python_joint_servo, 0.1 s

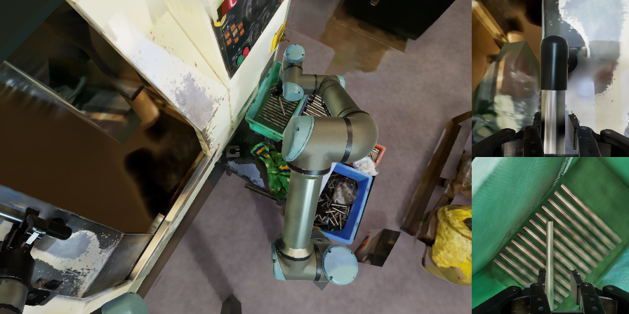R joints 41 -42 80 -128 -91 -15, 576 -709 97, 0 0 -100, 55 84 0, 31. L joints 74 -96 96 -144 -92 -15, 633 193 663, 76 -25 -60, 14 96 -22, 32. Camera 290 -93 1236, 20 -20 -96, -72 -69 0
right.servo_j([0.717, -0.738, 1.392, -2.236, -1.580, -0.262])
right.gripper.move(0.031)
left.servo_j([1.283, -1.674, 1.670, -2.507, -1.604, -0.257])
left.gripper.move(0.032)

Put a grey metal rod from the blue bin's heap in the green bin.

right.servo_j([0.730, -0.873, 1.425, -2.135, -1.579, -0.259])
right.gripper.move(0.032)
